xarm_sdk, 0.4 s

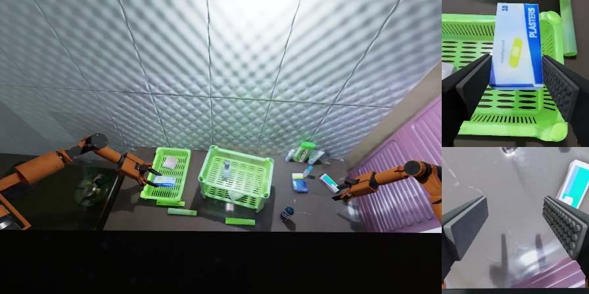R 402 -536 110, 15 21 -97, 79 -61 -1, 56. L 460 302 112, -4 -56 -83, -100 7 0, 47. Base. Camera 57 0 944, 59 0 -81, 1 -100 0
right.set_servo_cartesian([401.5, -535.9, 109.7, -179.3, -14.7, 52.3])
right.set_gripper_position(653)
left.set_servo_cartesian([459.8, 301.5, 111.6, 179.8, -33.9, -93.9])
left.set_gripper_position(553)
base.move(0.0, 0.0, 0.0)

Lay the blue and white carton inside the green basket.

right.set_servo_cartesian([439.0, -575.9, 86.4, -179.4, -14.5, 40.7])
right.set_gripper_position(641)
left.set_servo_cartesian([459.8, 301.5, 111.6, 179.9, -33.9, -94.0])
left.set_gripper_position(519)
